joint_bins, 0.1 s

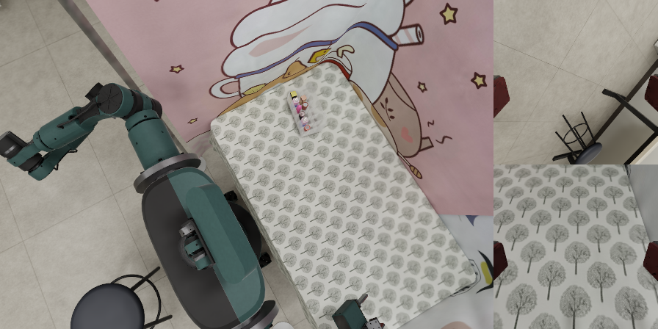R joints 82 -82 67 140 -18 -77 -158, 325 -418 152, 78 0 -62, -1 -100 -2, 86. L joints 154 81 42 119 -17 -60 -13, -116 682 0, -11 53 -84, -54 68 50, 86. Camera 102 -17 1160, 10 19 -98, 88 -48 0

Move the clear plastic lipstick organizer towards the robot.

128 128 128 128 128 128 128 255 128 128 128 128 128 127 128 245
